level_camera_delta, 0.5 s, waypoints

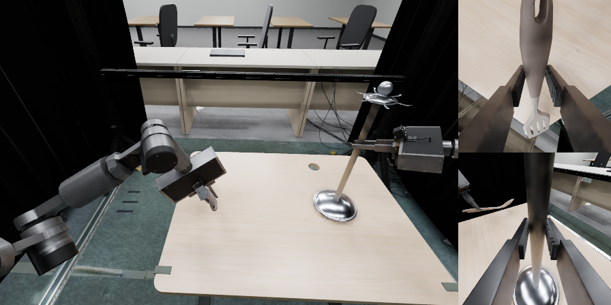R 373 361 514, -77 33 55, 58 2 81, 18. L -52 510 444, 30 92 26, -86 38 -35, 23. Base. Head 0 38. Camera 624, 0 61 80, 100 -1 0

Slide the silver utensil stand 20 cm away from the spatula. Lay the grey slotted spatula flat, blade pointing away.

R510500499500500500482 L486518502506513511477 B500500500
